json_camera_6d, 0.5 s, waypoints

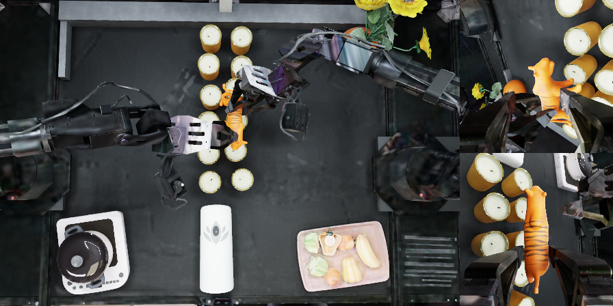R 13 -88 705, -65 47 60, -70 -6 -71, 29. L -17 -31 656, 70 5 71, -71 -7 71, 47. Camera 856, 3 -7 -100
{"right": {"position": [0.013, -0.088, 0.705], "rotation": [0.297, 0.882, -0.366, -0.699, -0.061, -0.713], "gripper": 0.029}, "left": {"position": [-0.017, -0.031, 0.656], "rotation": [-0.084, 0.996, 0.014, -0.706, -0.069, 0.705], "gripper": 0.047}}

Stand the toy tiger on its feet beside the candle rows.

{"right": {"position": [0.044, -0.087, 0.711], "rotation": [0.282, 0.879, -0.383, -0.734, -0.059, -0.676], "gripper": 0.000}, "left": {"position": [-0.061, 0.012, 0.650], "rotation": [-0.301, 0.946, 0.121, -0.710, -0.307, 0.633], "gripper": 0.048}}
